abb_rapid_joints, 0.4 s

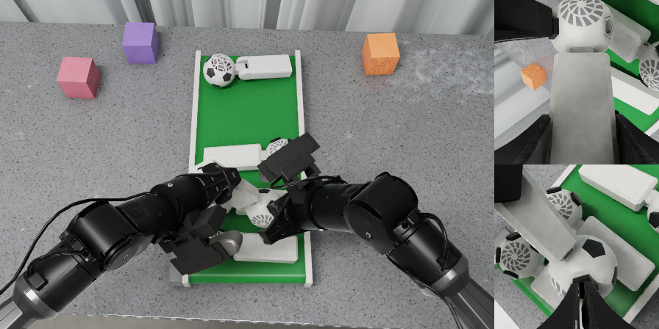R joints 40 83 -83 9 63 5, 245 -34 170, 28 45 -85, 66 -73 -17, 3. L joints -44 73 -67 1 43 114, 267 52 208, 55 -49 -68, -12 76 -64, 44. Camera -1 0 850, 42 2 -91, 3 -100 -1
T_ROB_R: MoveAbsJ [39.9,82.6,-83.1,9.4,62.8,4.6], vmax, fine, tool0;
T_ROB_R: g_MoveTo 2.6;
T_ROB_L: MoveAbsJ [-43.8,73.1,-67.4,1.0,42.6,114.4], vmax, fine, tool0;
T_ROB_L: g_MoveTo 43.8;

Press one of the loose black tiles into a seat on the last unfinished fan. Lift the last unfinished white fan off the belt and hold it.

T_ROB_R: MoveAbsJ [39.9,84.1,-83.3,9.6,62.7,4.6], vmax, fine, tool0;
T_ROB_R: g_MoveTo 1.1;
T_ROB_L: MoveAbsJ [-43.9,73.0,-67.3,1.2,42.4,114.0], vmax, fine, tool0;
T_ROB_L: g_MoveTo 0.0;
